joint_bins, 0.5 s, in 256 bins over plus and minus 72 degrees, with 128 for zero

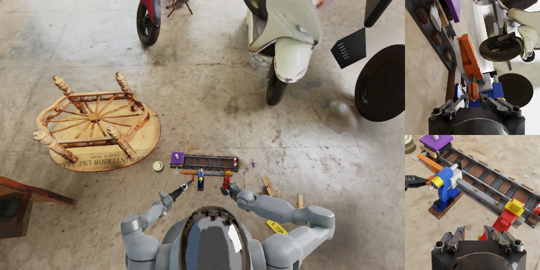R joints -24 39 -57 103 68 -23 27, 398 -105 152, 46 33 -82, 58 -82 0, 35. L joints 42 -64 44 -33 -117 4 58, 451 107 78, 67 -72 -18, -2 -27 96, 19. Camera 46 17 1541, 47 1 -88, 0 -100 -1

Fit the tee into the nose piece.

128 128 128 128 128 128 128 94 127 127 128 131 128 129 128 0
